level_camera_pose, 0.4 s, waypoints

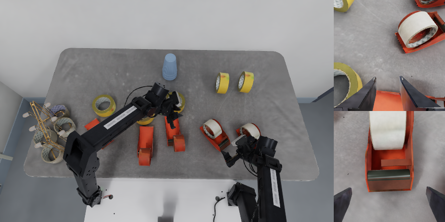R 299 836 210, -34 80 50, 83 0 56, 86. L 66 758 345, 69 71 15, 23 -1 -97, 26. Camera 907, 1 91 42, 100 -1 0
R575709302466580550583500556086 L516690336569571515523499403026

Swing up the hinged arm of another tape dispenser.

R574709302465579550582501557088 L542693340573568510483532407027
